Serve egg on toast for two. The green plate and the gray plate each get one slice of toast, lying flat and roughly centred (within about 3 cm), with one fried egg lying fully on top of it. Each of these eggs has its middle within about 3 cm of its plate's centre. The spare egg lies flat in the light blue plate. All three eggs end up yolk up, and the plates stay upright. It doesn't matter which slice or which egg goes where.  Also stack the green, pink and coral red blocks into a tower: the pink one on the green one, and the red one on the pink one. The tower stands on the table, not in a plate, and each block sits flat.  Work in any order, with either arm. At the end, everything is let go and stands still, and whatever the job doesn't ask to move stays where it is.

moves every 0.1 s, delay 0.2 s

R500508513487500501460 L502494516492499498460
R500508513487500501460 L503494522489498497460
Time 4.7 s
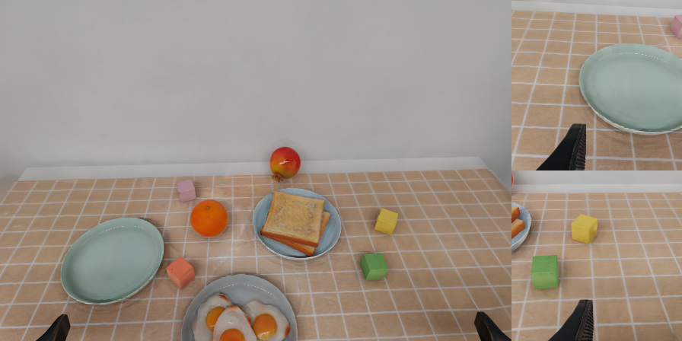C543 R589602288503537593600495498097 L432604288498541591600498503097

R499508524480500502465 L505483542484497495460
R493507538477500505460 L514480560484495488460
R487510552472499508460 L523483573483492481460
R476510561474499513464 L533489576485489476466
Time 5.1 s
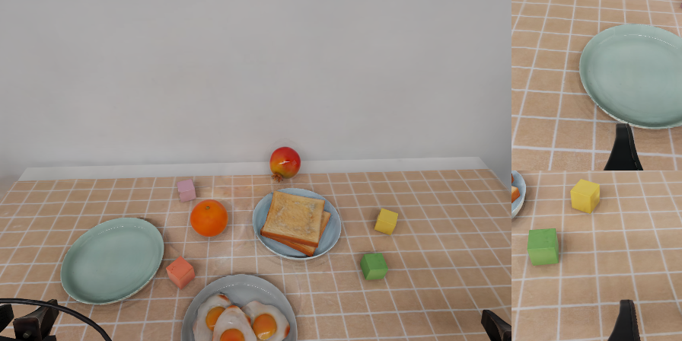C543 R588608294502560580600498498036 L433603297497560580600494508034

R468510564475499517481 L539496574485486473482
R461511563477499520500 L546501570485485472500
R456512560477498521500 L550506566484483472500
R451513555477498521500 L555510560482482474500
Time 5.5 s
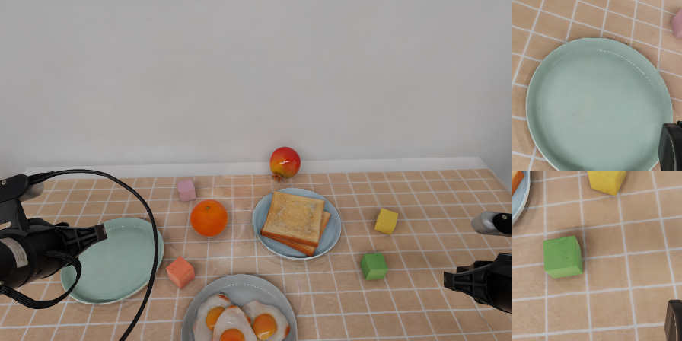C543 R580612314490582557599515496000 L444601322505574567593472524000

R448512553477498520500 L558509557482481475500
R445512549477499520500 L562507551481480477500
R442512545477500521500 L565505546480479478500
R444510537478501520500 L570504538478478480500
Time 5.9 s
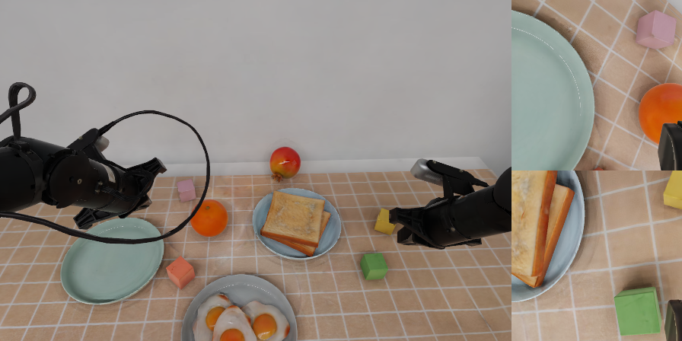C543 R565617334470589534593535491000 L462605342514583553575456549000

R447509531479501519500 L573504532477477481500
R460506521484501514500 L573513522477477484500
R471503513489500510500 L570521514478477486500
R483501505494500506500 L559534505481481489500
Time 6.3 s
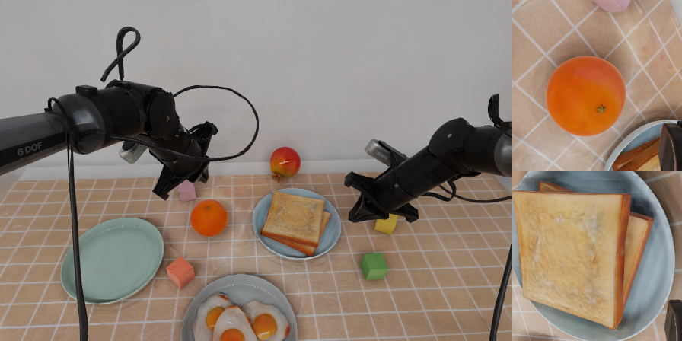C543 R550621347453587516584550479000 L486606356520590538550457575000

R491499502497499503500 L549541500483483492500
R495498501 L534534498488488495500
R496498500 L524524497492492496500
R496498500 L513510498496496498500
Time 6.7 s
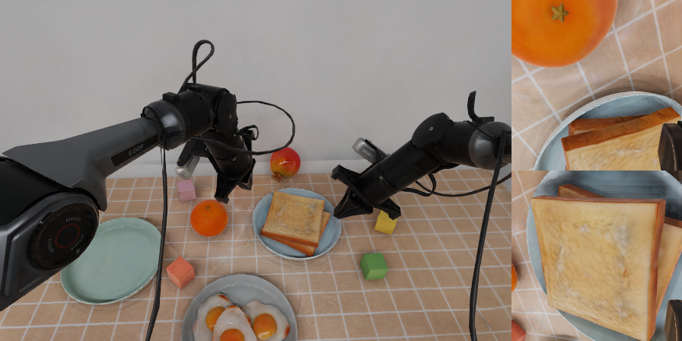C543 R546622348449585512582552476000 L501617358522594526532468589000

R497499500 L508502499498498498500
R497499500 L505498499
R497499499 L504498498
R497499499 L504499498
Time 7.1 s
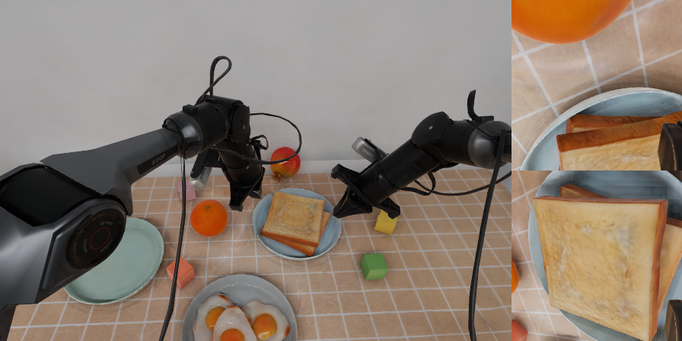C543 R546622348449585512582552476000 L505622358523595523527471592000

R497499499 L503499498
R497499500 L503499498
R497499500 L503499498
R497499500 L503499498
R497499500 L503499498
R497499500 L503499498
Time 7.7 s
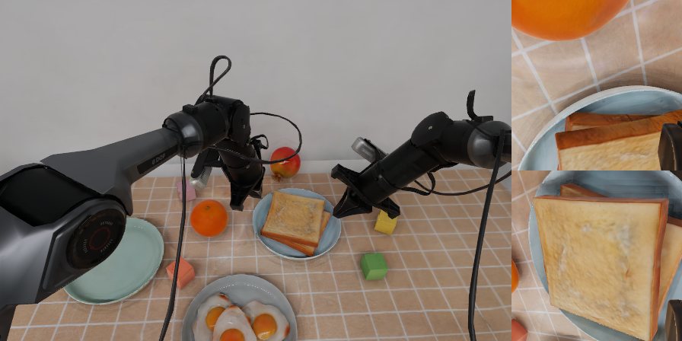C543 R546622348449585512582552476000 L505621358523595523526471592000

L503499498
L503499498
L503499498
L503499498
L502500499
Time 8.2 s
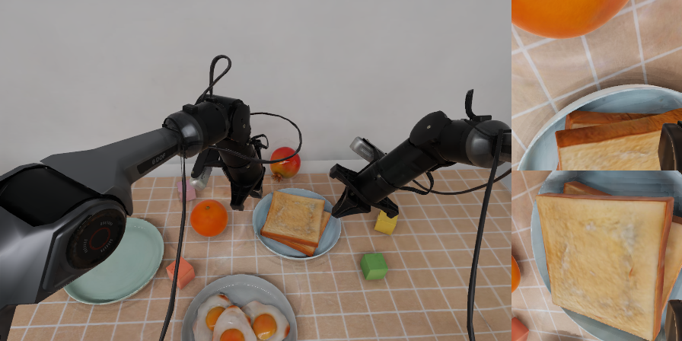C543 R546622348449585511582552476000 L505621358523595523526472592000

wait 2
R500503500 L500503499
R499506500 L500506499
R499506500 L500506499
R499507501 L499509498
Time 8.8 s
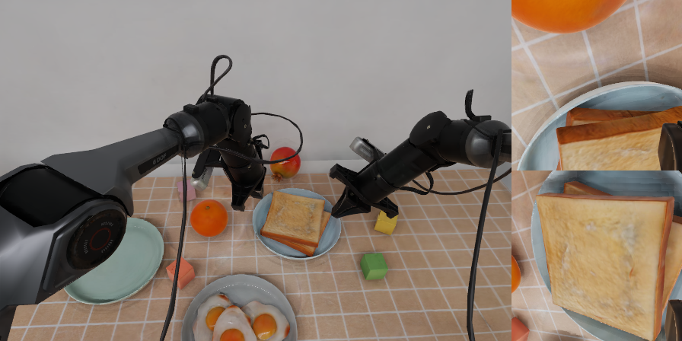C543 R545622348449585511582552476000 L506621358523595522526472592000

R499509501 L499511498
R500508501 L499511499
R500509501 L500510500
R500509501 L500510500
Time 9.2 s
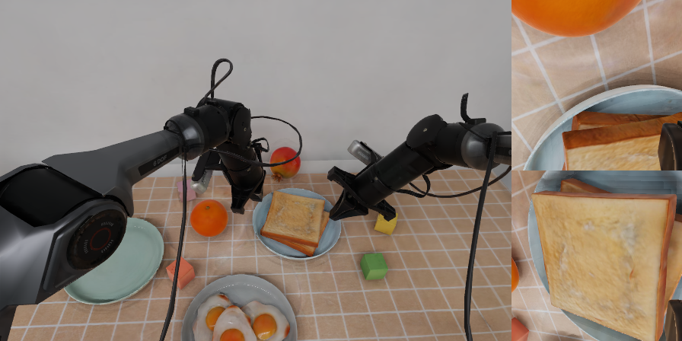C543 R544624348448585510581553475000 L505623357523595521526473593000

R500509500 L499510500
R500510500 L500511500
R500511499 L501511500
R500510499 L501509500
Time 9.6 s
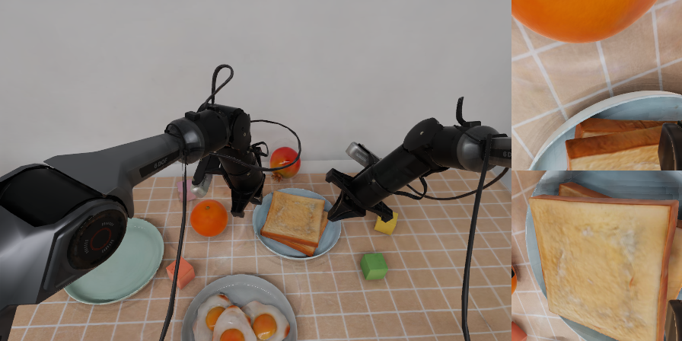C543 R544625349448585510581553476000 L505625357523595521525473593000

R499510499 L502510500
R499511500 L503511500
R500510499 L503510500
R500511499 L503510499
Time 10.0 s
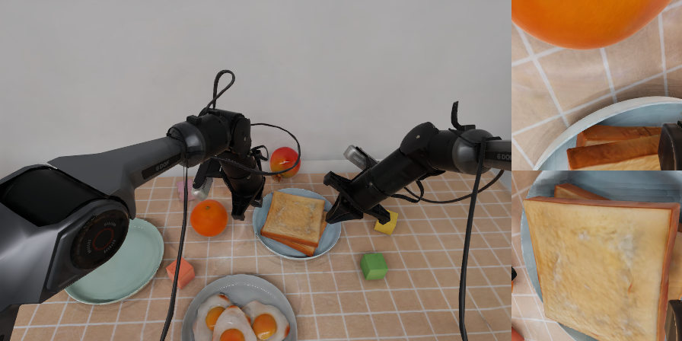C543 R543628349448585510581553476000 L506627357523595522525473593000

R499511500 L503511499
R500510500 L502510500
R500508499 L501507500
R501505499 L501505500
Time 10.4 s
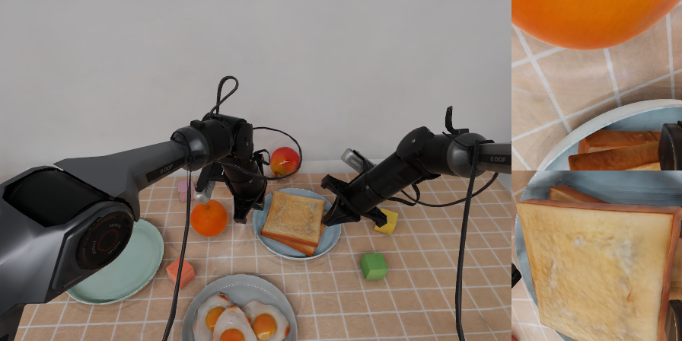C543 R542630349448585510581553476000 L507630357523595522526473593000

R502503499 L501504500
R502503498 L501504500
R502504498 L500503500
R502504498 L500503500
R502503499 L500503500
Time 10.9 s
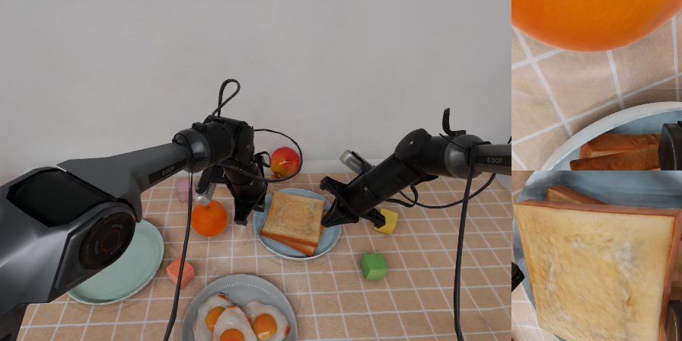C543 R542630349448585510581553476000 L507630357523595521526473593000

R502503499 L500502500
R502503499 L500502500
R502503499 L500502500
R502503499 L500502500
R502503499 L500502500
R502503499
R501502499
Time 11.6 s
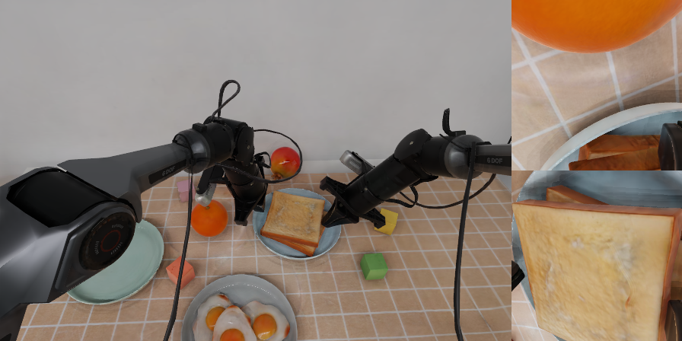C543 R542631349448585510581553476000 L507630357523595522526472593000

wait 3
R498502501 L503501499
R494503502 L505502499
R492502502 L509501497
R490500502500500501500 L513499496500500499500
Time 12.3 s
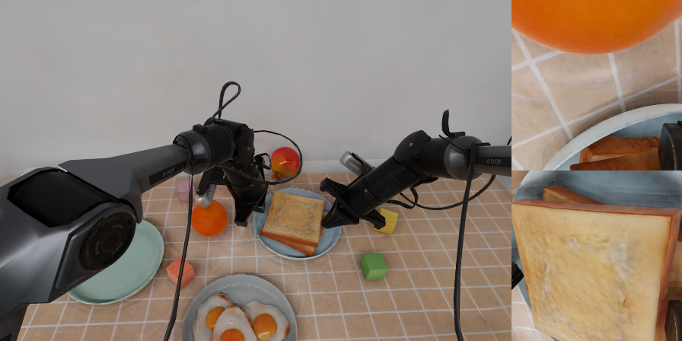C543 R542632349449585510582552476000 L507631356523595521526473593000

R489496503 L516496496501501498500
R487494504501500502500 L519494496501501497500
R486493505501500503500 L520493496501502496500
R485493504501500503500 L523492495501502496500
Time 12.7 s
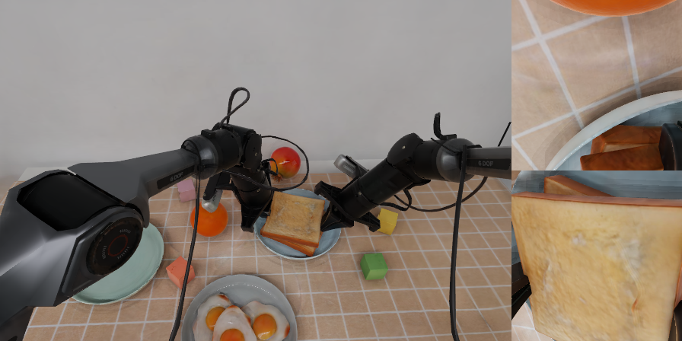C543 R540632348448585509582552477000 L510632354523595520527474593000

R485484504502500503500 L523484496502502496500
R485475505502500504500 L523475497503502495500
R482468505502501504500 L520469495502502495500
R478462503503501504500 L517464494502503495500
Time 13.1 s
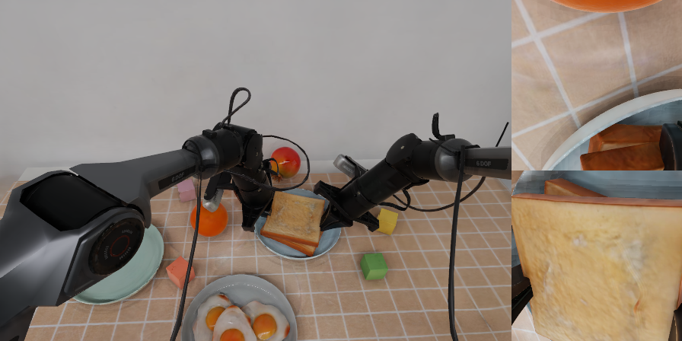C543 R540632349449585510582552476000 L510632355523595521527473593000

R468458499503502504500 L506460491502505495500
R459456495503503504500 L497459489501506495500
R452456492503504504500 L489462486501507496500
R449458490503505504500 L486466484499508496500
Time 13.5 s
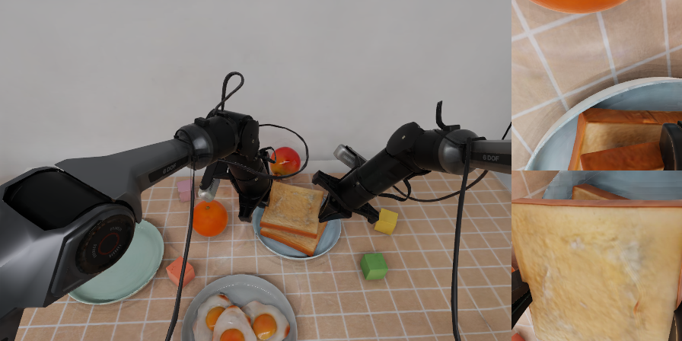C543 R536625349449585513581552474000 L507623356524594522528471592000

R454462492503504504500 L490473484499508496500
R453464493504505504500 L488476483498508496500
R451464493504505504500 L485478482498508496500
R452466495505505504500 L487481483498508496500
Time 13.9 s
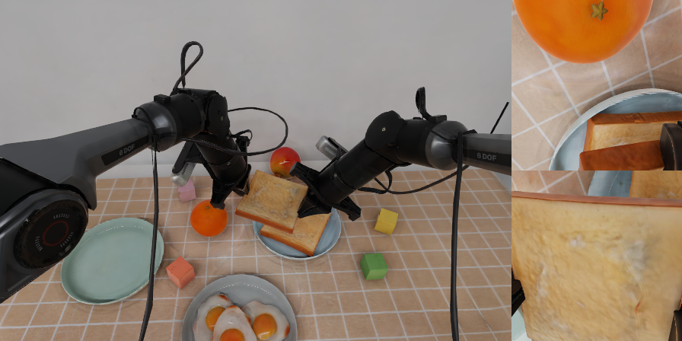C543 R525618345450585514580552469000 L497615355526594521532471590000

R450469495505506505500 L484485482498509496500
R448471495506507505500 L481489481498509497500
R450472496506507505500 L482492481497509497500
R449474497507507506500 L481494482497509497500
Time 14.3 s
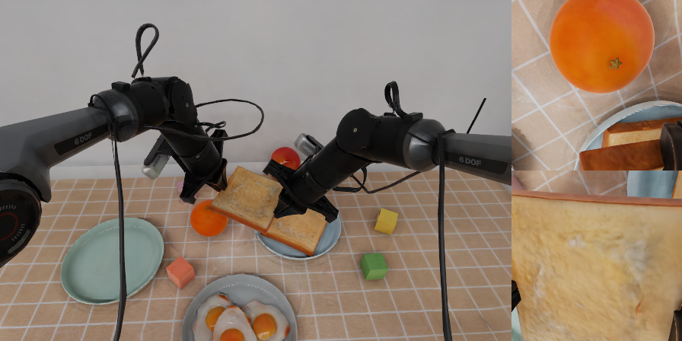C543 R513615341452586516578551464000 L485611352528594520538470588000

R448475498507507506500 L479496482497509497500
R450478499507507506500 L481498480496509497500
R448479499506507506500 L480498479496509497500
R447478499506507507500 L478498479495510497500
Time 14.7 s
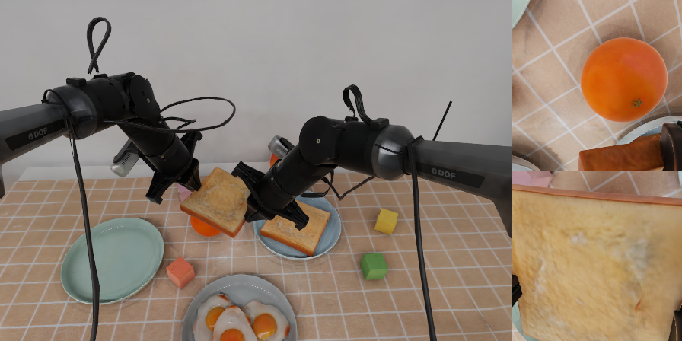C543 R500613337453586520576551460000 L473610351530594519543470585000

R450478500507507507500 L480498479495509497500
R449479499507507507500 L480500478495510496500
R448481499507507507500 L478502478495510496500
R451481501506507508500 L481502478495510496500
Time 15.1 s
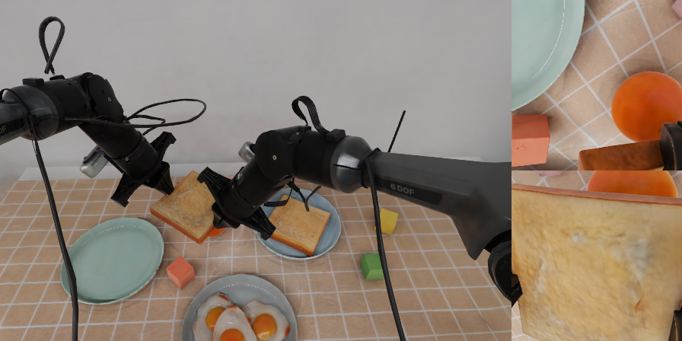C543 R488613333455586523574550455000 L462611349531594517548470582000

R451485500506507508500 L481506477494510497500
R451488499506507508500 L480510476494510497500
R454489500506506507500 L483511477494510496500
R453492500506506507500 L482514476494510496500
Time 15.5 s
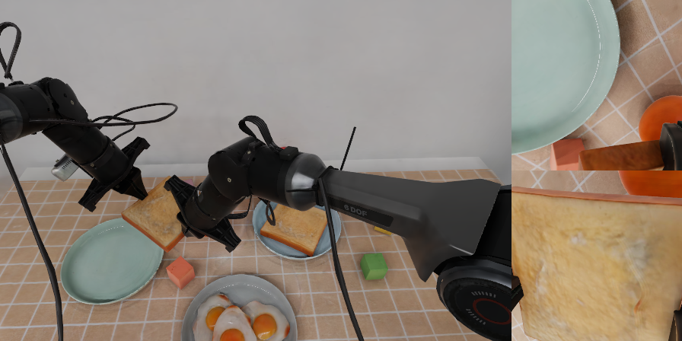C543 R476615330456586526571551451000 L451612347532594515552469579000

R454493501505506507500 L483516477493510495500
R457493501505506507500 L485518477493509495500
R468488503505504507500 L495515479493507495500
R472486505505504507500 L499513480492507495500
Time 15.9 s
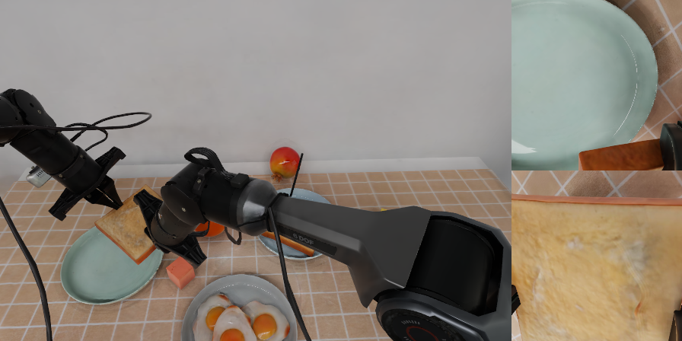C543 R463620327459586529568551447000 L438617344533594513558469575000

R474485507506504507500 L500512481493506495500
R474484507506504507500 L499512482493506495500
R476483507506503508500 L501511481493506495500
R479481508506502508500 L503510482493505495500
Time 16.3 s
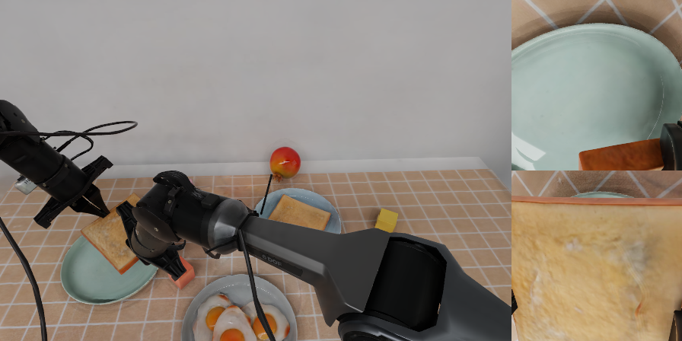C543 R457624325461587531567550445000 L433620343534593512561469573000

R481480509506502507500 L505509482492505495500
R482480510505502507500 L506509483492505495500
R483479510505502507500 L506509482492505495500
R483479510506502508500 L506508482493505495500
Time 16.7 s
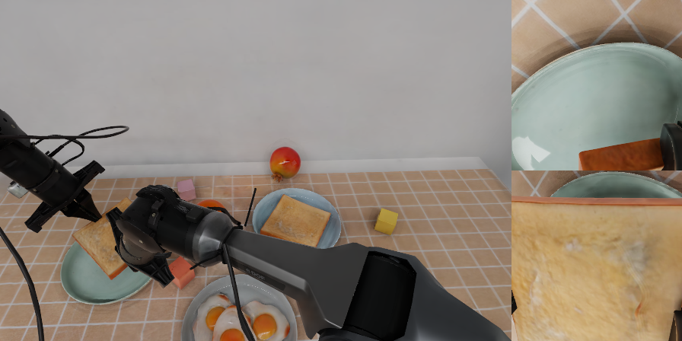C543 R453626323461587531566550444000 L430622342534593511562469572000

R484478510506502508500 L508506483493504495500
R487477511506502508500 L511505483493504495500
R489476512506502507500 L513505483492503495500
R491476512506502507500 L514505484492503495500
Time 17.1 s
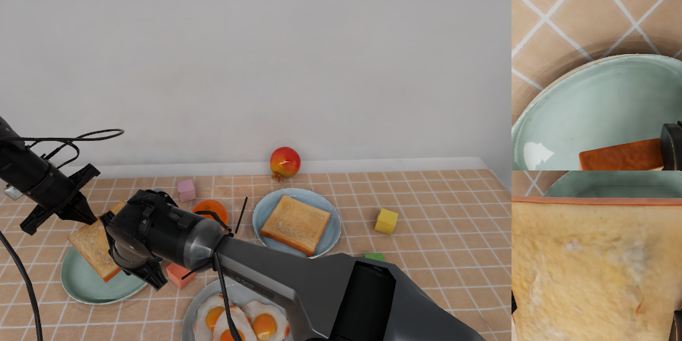C543 R451627323461587532565550443000 L428623341534593511563469571000

R491476512506501508500 L514505484492503495500
R491476512506501508500 L514504484492503495500
R491476512506501508500 L514504484492503495500
R491474512506501508500 L514503484493503495500
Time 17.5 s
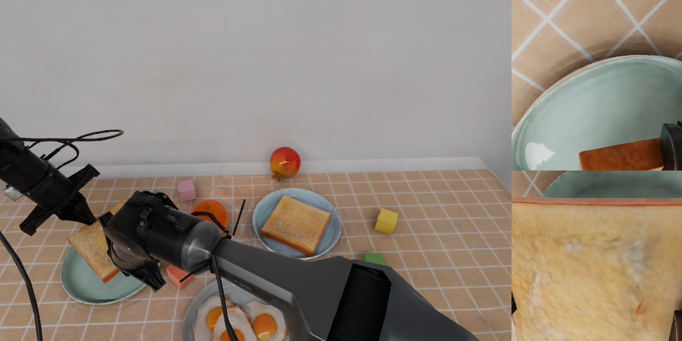C543 R451627323462587532565550443000 L428623341534593511563469571000

R491475512506501508500 L514503484493503495500
R491474512506501508500 L514503484492503495500
R491474512506501508500 L514503484492503495500
R491474512506501508500 L514503484493503495500
R491474512506501508500 L514503484493503495500
R491474512506501508500 L514503484493503495500
R491476511505501507500 L514503484493503495500
R491476510505500507500 L514503484492503495500
R491476510505500507500 L515503484492503495500
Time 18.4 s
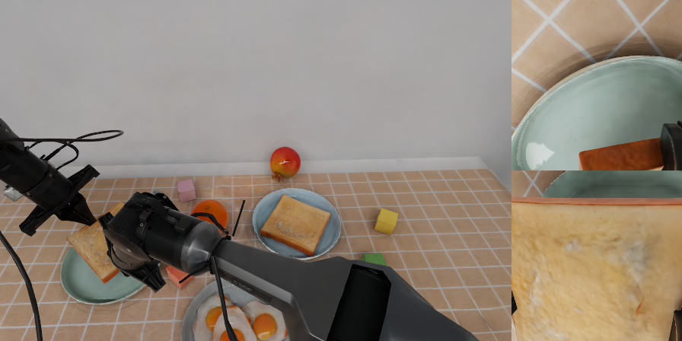C543 R451627323462587532565550443000 L428623341534593511563469571000

R491477510505500508500 L515503484493503495500
R491477510505501507500 L515503484493504495500
R489481508505501507500 L514512483493504495500
R488485507505501507500 L512520481492503495500
R488489506505500507500 L512526480492503495500
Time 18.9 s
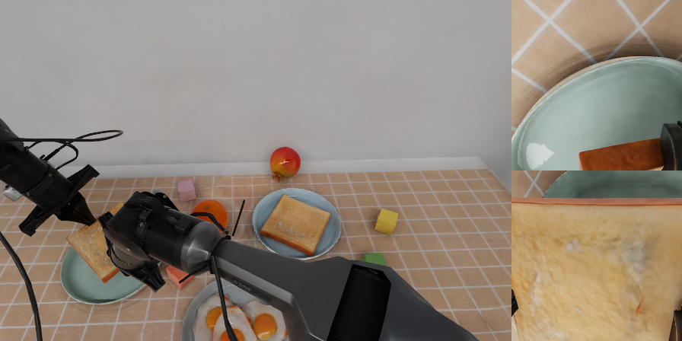C543 R451627323462587533565550443000 L427623341534593511563469571000

R488492506505500508500 L512530479492503495500
R488495507505500508500 L514528480492503495500
R489496509505500508500 L515525482492503494500
R489493510505500508500 L516521483493503494500
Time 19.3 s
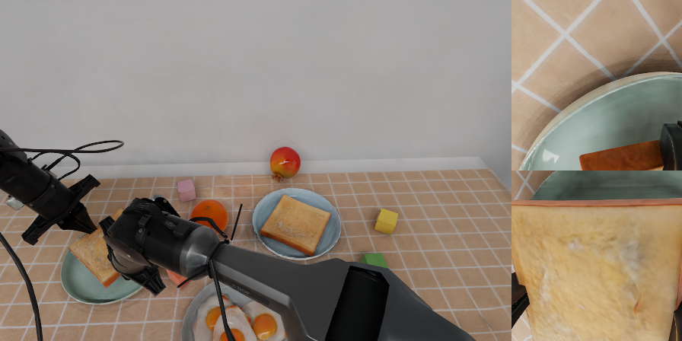C543 R451631322462587533565550443000 L426630340533594511563469571000

R489493510505500507500 L516518483493503494500
R492493507504500506500 L513512486493503495500
R494494504503500504500 L511508489494502496500
R497496501502500503500 L508504492495502497500
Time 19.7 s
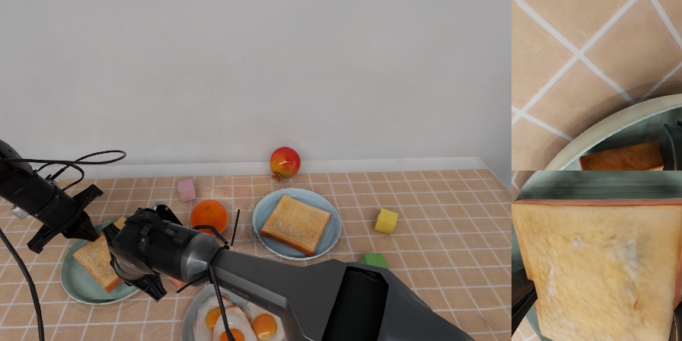C543 R451633322461586533564551443000 L426635340533594511563469571000

R499496500501501502500 L506501495496501498500
R500497500501501501500 L504500497497501498500
R501497499500500500500 L503499499498501499500
R503499497500500499500 L501498501
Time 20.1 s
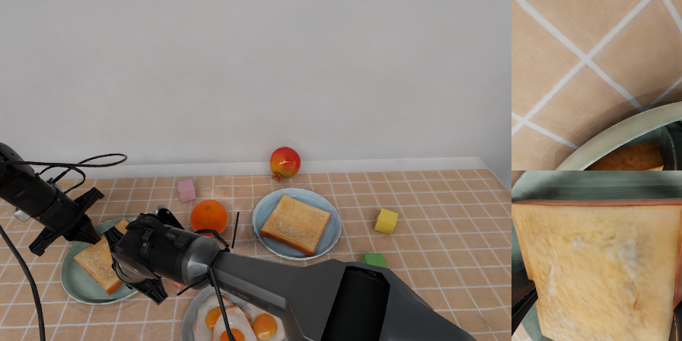C543 R451635322461586533564551443000 L426636340534594510563469572000

R504501496499500498500 L499497503499500500500
R504501496 L499497502
R505500495 L497496503
R507499494 L495496504
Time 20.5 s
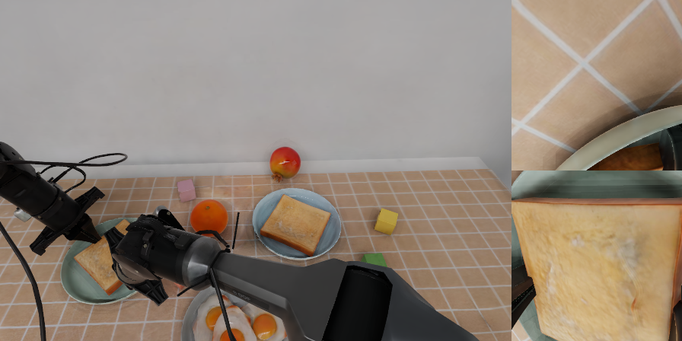C543 R451635321461586533564552443000 L426636341534594510562470572000

R506498495 L496496503
R504498497 L498496501
R504499498 L499497500
R504500498 L499497500
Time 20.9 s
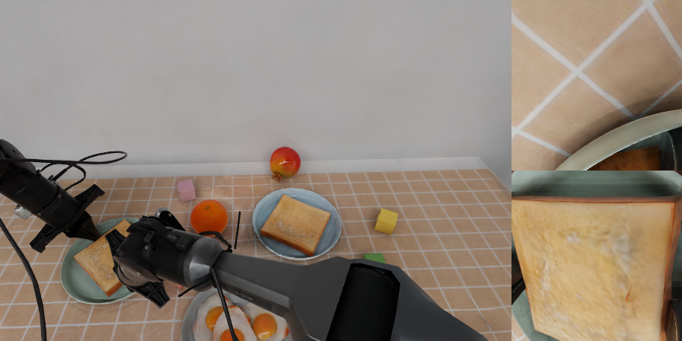C543 R452635320461586533564551443000 L426636342534594510562470572000

R504501498 L499497500
R503501498 L499497500
R503500499 L498497500
R503500499 L498497500
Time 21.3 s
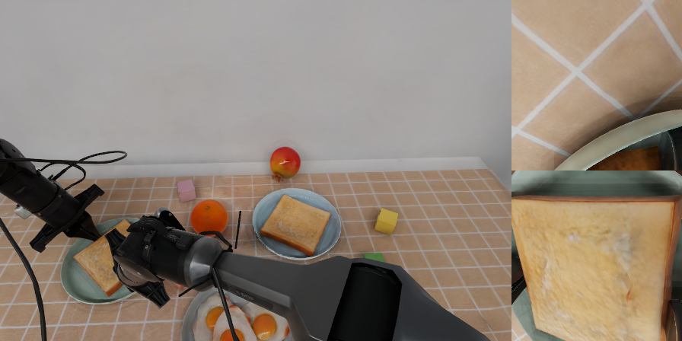C543 R452634320461586533564551443000 L426636342534594510562470572000

R504500499 L499498499
R504500499
R503500498
R503500499
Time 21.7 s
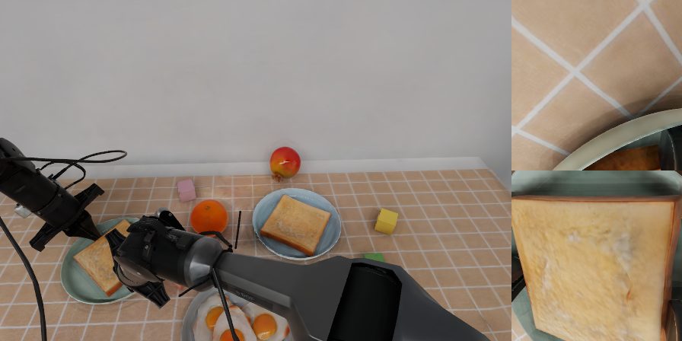C543 R452634320461586533564551443000 L425636342534594510563470572000

R504500499
R504500499
R503500499
R504501499
R504501498
R503500499
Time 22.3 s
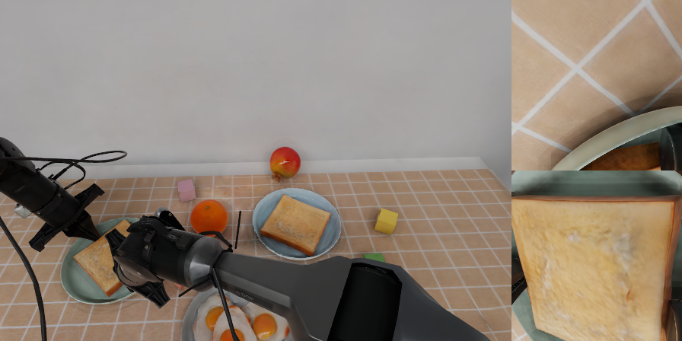C543 R452634320461586533564551443000 L426635342534594509563470572000

R503500499
R503500499
R503500499
R503500499
R503500499
R503500499
R503500499
R505494498 L499493501
R507488498 L499487501
R507478498 L499477501
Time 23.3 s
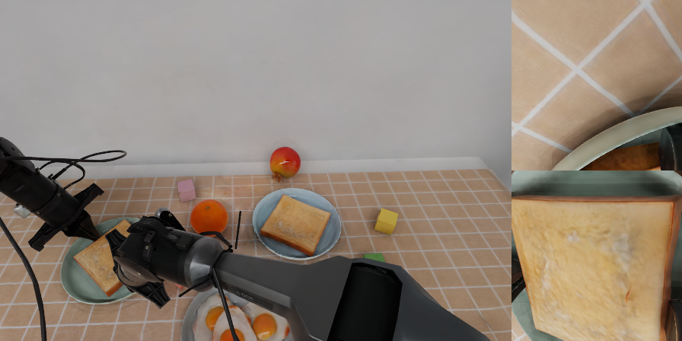C543 R452634320460586533564551443000 L425635342534594509563470572000

R505472498 L500468501
R525466501501499496524 L509468494499500501516
R544460504503497495524 L519472488498500502516
R563466508505495493540 L536483476495500505540
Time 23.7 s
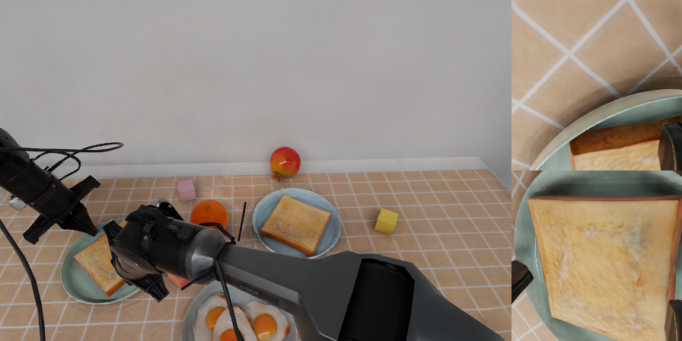C543 R454626320461586533564551443007 L425628342534594508563471572004

R573476514507494493532 L551493466492500506534
R579487517507494492540 L562500457491499508540
R581492516507494491532 L565502456493498510537
R581494515507494491531 L565502457497498511537
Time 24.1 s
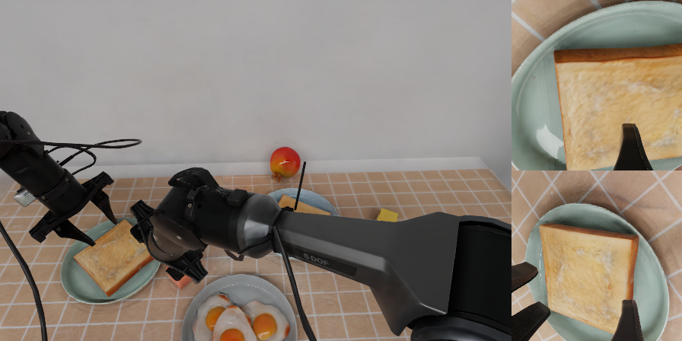C543 R471616321464586535570550449057 L437623334529596501564479574051

R581493514507494491518 L565502458499498511521
R581493514507494491508 L565502458502498509508
R581494513507494491500 L565502458503497508500
R581494513507494491500 L565502458505497507500
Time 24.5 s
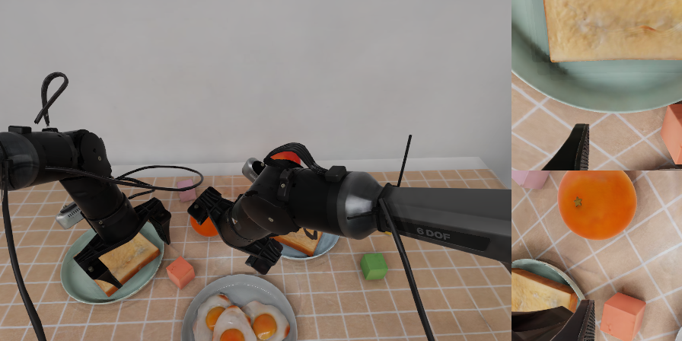C543 R498612326469586539577548457095 L459623319517598495566492575094

R581495512506495491500 L565502458506497506500
R580495511505495491500 L560502461507498504500
R580495510505495491500 L555502465507498502500
R573496509504495491500 L539501474506499501500
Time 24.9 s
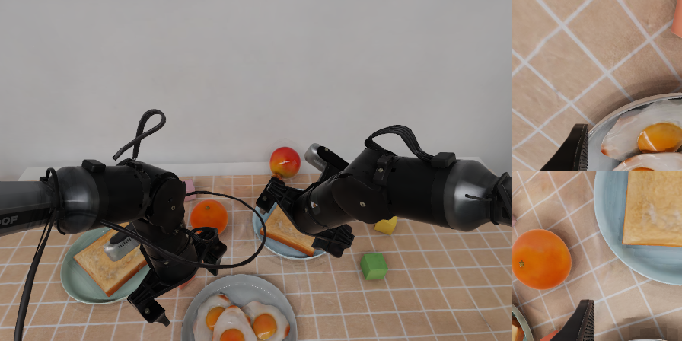C543 R527609331475586545584543466096 L483624304506600499565496575094

R566496508503496491500 L527501482505499500500
R548498505502497494500 L515501492503500499500
R534500501501498496500 L508501498
R518502498 L504501500
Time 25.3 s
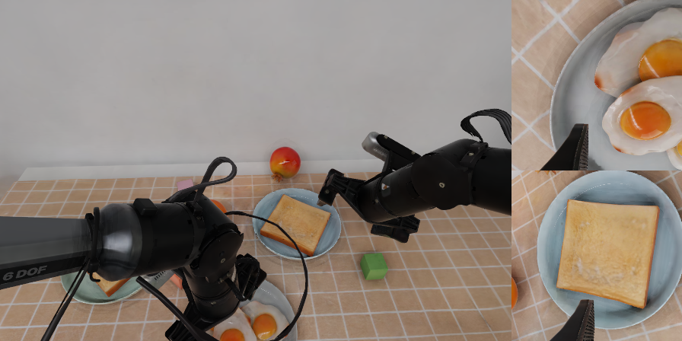C543 R549606335480585549589537472096 L493624296504600504565494576094

R509503498 L504501500
R504502498 L504501500
R503502498 L504501500
R503502498 L503501500
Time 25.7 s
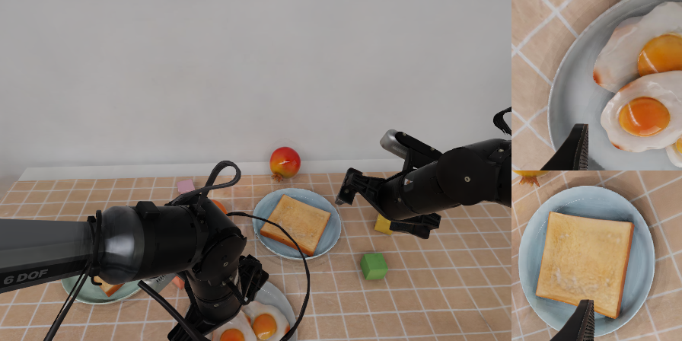C543 R553606335480585549590536474096 L494624296504600504564494576094

R503503498 L503501501
R503503498 L502501500
R503503498 L502501500
R503503498 L502501500
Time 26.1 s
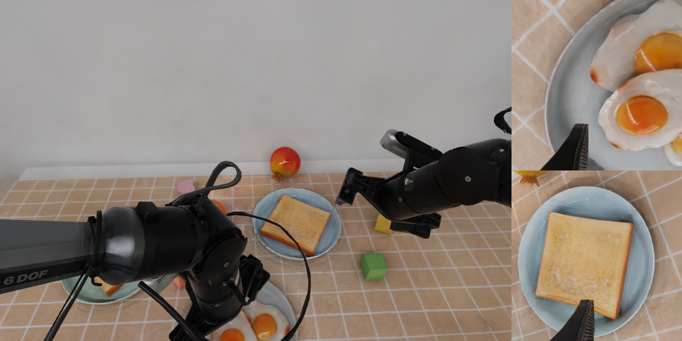C543 R553606335480585549590536474096 L494624296505600505565493576094

R503503497 L502501500
R502502498 L502501500
L502501500
hold
